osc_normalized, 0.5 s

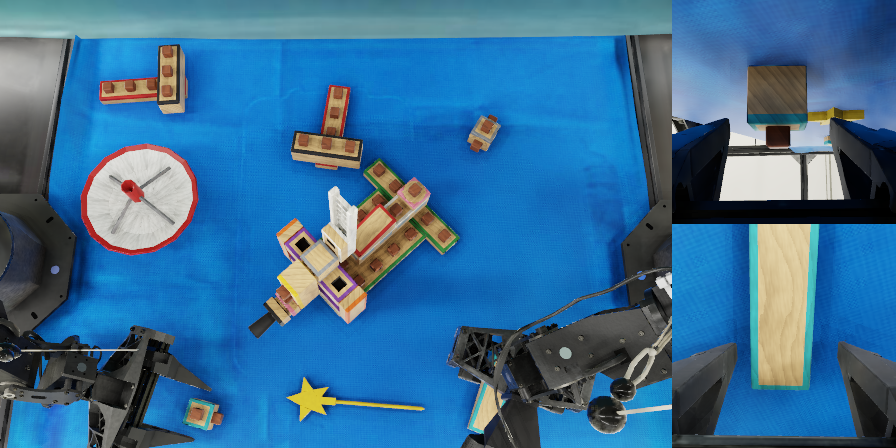R -125 -191 32, 0 0 -100, 33 94 0, 55. L -177 190 34, -18 -69 -71, 97 -25 0, 55. Camera -174 -5 791, 30 2 -95, 2 -100 -2

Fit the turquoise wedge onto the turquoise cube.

[-0.002, 0.001, -0.069, 0.000, 0.000, 0.000, -0.58, -0.013, -0.048, -0.051, 0.000, 0.000, 0.000, -0.59]
